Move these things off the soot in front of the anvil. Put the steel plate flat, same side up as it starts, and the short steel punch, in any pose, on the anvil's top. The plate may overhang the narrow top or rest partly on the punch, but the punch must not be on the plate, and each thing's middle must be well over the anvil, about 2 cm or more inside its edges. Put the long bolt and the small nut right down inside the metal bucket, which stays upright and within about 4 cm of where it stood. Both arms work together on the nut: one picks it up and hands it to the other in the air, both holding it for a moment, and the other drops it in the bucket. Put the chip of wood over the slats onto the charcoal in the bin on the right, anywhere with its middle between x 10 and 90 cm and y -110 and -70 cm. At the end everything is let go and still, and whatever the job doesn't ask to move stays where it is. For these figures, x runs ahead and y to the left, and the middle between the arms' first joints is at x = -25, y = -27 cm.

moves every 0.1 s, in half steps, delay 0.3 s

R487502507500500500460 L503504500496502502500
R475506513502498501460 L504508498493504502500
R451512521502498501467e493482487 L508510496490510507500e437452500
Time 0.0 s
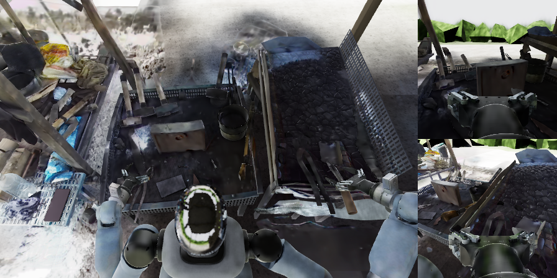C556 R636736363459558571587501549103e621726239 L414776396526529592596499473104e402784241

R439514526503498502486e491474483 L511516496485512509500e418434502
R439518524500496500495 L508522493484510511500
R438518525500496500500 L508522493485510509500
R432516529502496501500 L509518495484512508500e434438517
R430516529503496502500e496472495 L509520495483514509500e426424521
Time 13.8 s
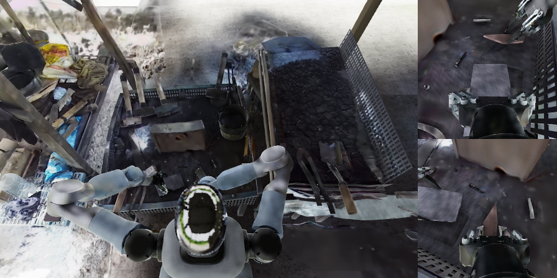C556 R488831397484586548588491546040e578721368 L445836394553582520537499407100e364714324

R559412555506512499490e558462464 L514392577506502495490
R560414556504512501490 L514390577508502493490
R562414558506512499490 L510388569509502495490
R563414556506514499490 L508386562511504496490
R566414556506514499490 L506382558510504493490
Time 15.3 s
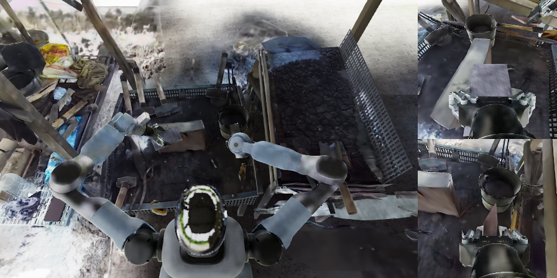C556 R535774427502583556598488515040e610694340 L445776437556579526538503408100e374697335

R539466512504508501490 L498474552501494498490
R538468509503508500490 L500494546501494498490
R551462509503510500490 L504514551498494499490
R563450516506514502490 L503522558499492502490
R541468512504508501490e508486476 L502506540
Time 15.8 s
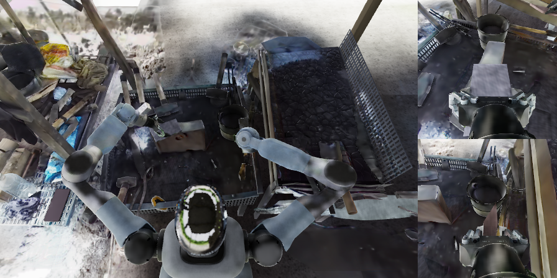C556 R545765430505581558599488507040e614691334 L443775450553580527543502410100e382696344

R543470510504508501490e508486476 L504488521
R557468508503512500490 L507478510
R570462511503514502490 L510478507
R544474509503508502490 L511480506e507486500
R548478507504510501490 L511480506e507486500
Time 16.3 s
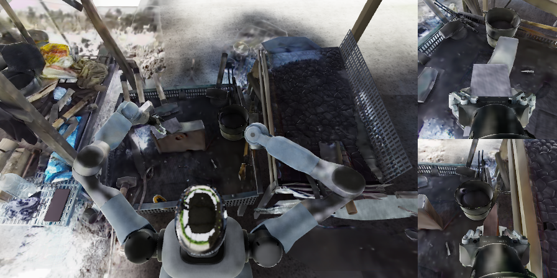C556 R557757432509580559599489499040e618690328 L442781457550582527547501412100e387698350

R561476506503512500490 L501486506
R575472510503514502490e513496470 L499492504
R548480509502508501490e507490478 L500494503
R550486508503508500490 L502496501
R561488509503510500490
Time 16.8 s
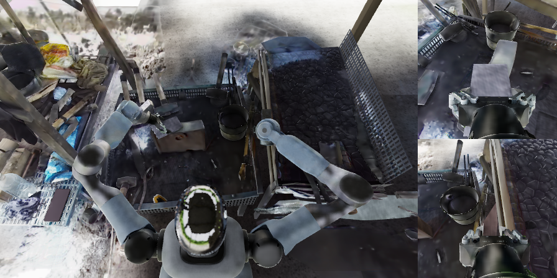C556 R573751433514579559599492487040e622691321 L444779458551581528547501412100e388697350

R577486508503514502490
R550488508502510501490
R551492509502510501490e504494485
R563494510502510501490e505496484
R579492513503512500490
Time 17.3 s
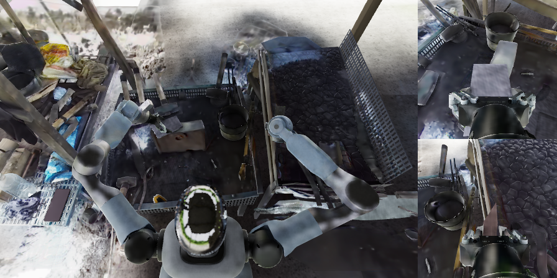C556 R586749434518579559598493480040e624692316 L444778458552581528547501412100e388697350

R552494507502510501490
R550498508502510501490
R563498510502510501490
R580504511502512501490 Le506490502
R552502507502510501490e499492492 Le506490502
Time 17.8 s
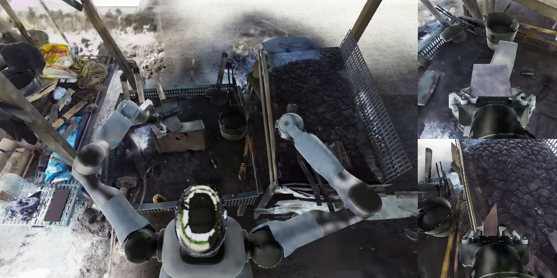C556 R599748436522579558596494472040e626693313 L444778458552581528547501412100e388697350

R551506506500510500490e496488495
R561504512500510500490
R576508513502514501490
R552506507502510501490
R551514506502510501490
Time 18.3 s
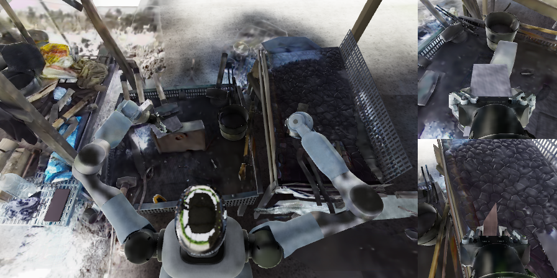C556 R615750439526579556593496463040e626693311 L444778458552581528547501412100e389696350

R560520511500510500490e496492505
R570526508499514502490e495490506
R551510506500510500490
R532512507503508500490
R525522507500508500490
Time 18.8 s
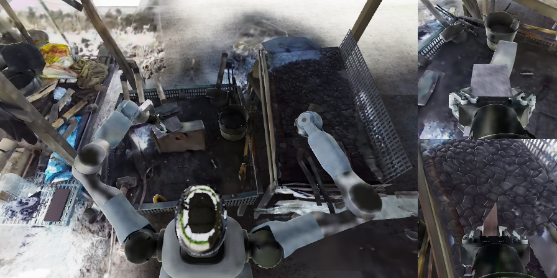C556 R628755440529579553589497455040e627694311 L444778458552581528547501412100e389695350

R525526504500506500490
R521518506500504500490
R516514502500504500490e492486507
R516510502e492484507
R512504504501504498490
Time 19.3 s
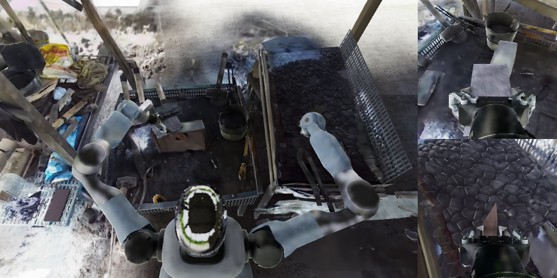C556 R636760441532579552586498449040e626694313 L444778458552581528547501412100e389695350

R510502503
R508504503
R510506503500502500490
R510506503
R508502503
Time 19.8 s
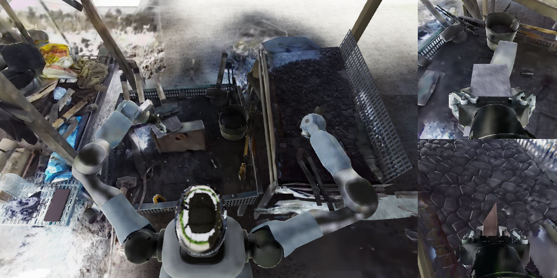C556 R638763441533580551585498447040e625692314 L444778458552581528547501412100e389695350

R505498504e494488505
R503496502e494488505
R502492504
R500494503
R500494503
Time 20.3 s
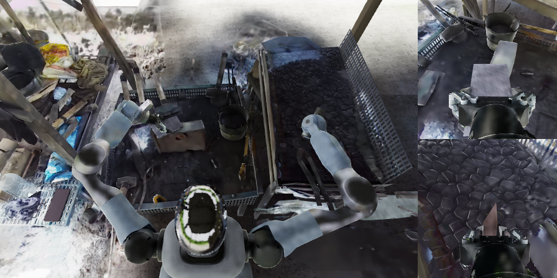C556 R640765441533580550584499446040e625692314 L444778458552581528547501412100e389695350

R500496503
R500496503
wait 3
R500500500 L500502500
R500504500 L500504500
R500508500 L500508500
R498510499 L500514500
R498514499 L500516500
R498512499 L499512502
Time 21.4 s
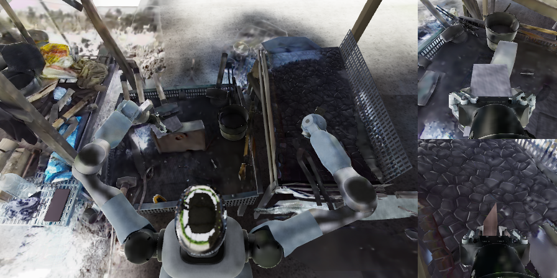C556 R640764442534579551584498446040e624691315 L444778458552581529547501412100e389695350

R500514497 L499508502
R500514497e495492504 L498510503
R498516496e495492504 L499510502
R498514496 L497510500
R497514498 L499510502
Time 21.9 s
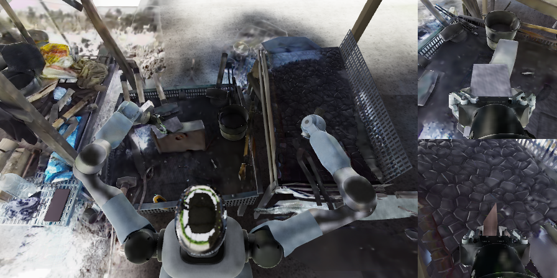C556 R640766442534579551584499446040e624692315 L444780458552581528547501412100e389696351

R498516499 L498510499
R500518497 L498512499
R500518497 L498512499
R500516497 L498512499
R498518496 L497516498
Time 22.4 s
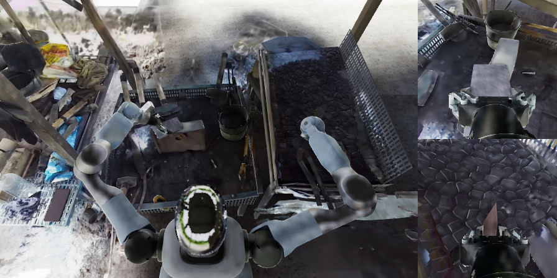C556 R640769442534579551584499446040e624691315 L444782459552581529547501412100e389697351

R498518496 L497518498
R498518496 L497520498
R500500500 L500500500500500500490
R500500500 L500500500
hold
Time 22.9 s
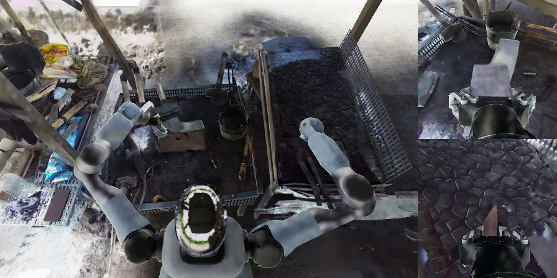C556 R640771442534579551584499446040e624691316 L444782459552580529547502412100e389697351

R501504498
R501504498
R500506497
R500508497
R500512497
R498514499
R500514497
R499518494
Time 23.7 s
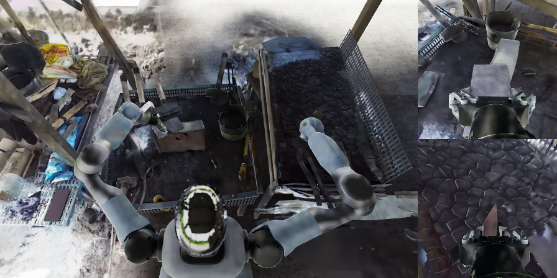C556 R640771443534579551584499446040e624691316 L445782459552580529547502412100e389697352

R500500500
R500500500500500500490
hold
R500504497
R500504497
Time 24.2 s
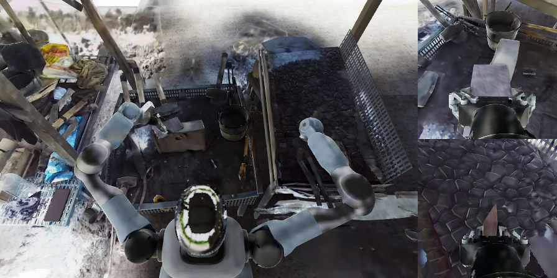C556 R640771443534579551584499446040e624691317 L445782459552580529547502412100e389697352

R500504497
hold
R501502498500500500521 L500502500500500500514
R501502498500500500521
R500502500500500500518
R500500500500500500506
